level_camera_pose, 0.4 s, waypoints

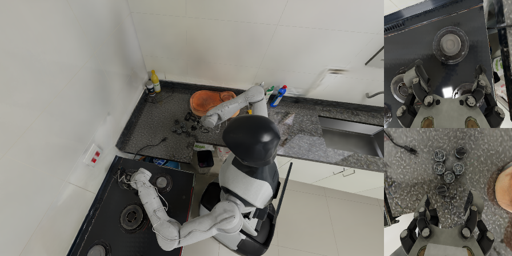R 4 1096 710, -58 77 25, 40 0 92, 87. L -399 1111 295, -53 82 23, 42 2 91, 109. Camera 1201, 1 85 53, 100 -1 0
R501774428442577525540500592087 L400778324447582523542502591109

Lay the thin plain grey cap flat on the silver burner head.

done
